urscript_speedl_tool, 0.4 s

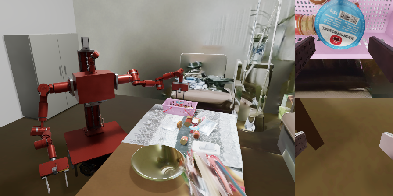R -537 914 909, 36 67 -65, -88 0 -48, 94. L 345 701 1931, 5 99 16, -94 -1 35, 68. Base. Head 74 42. Camera 847, 0 34 94, 100 0 0

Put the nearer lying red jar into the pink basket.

speedl(in_tool([0.000, 0.000, 0.000, 0.00, 0.00, 0.00]), a=5) # right
rq_move(0) # right
speedl(in_tool([-0.001, -0.001, -0.005, 0.00, 0.00, 0.00]), a=5) # left
rq_move(79) # left
set_base([0.000, 0.000, 0.000])
set_head([0.00, 0.00])
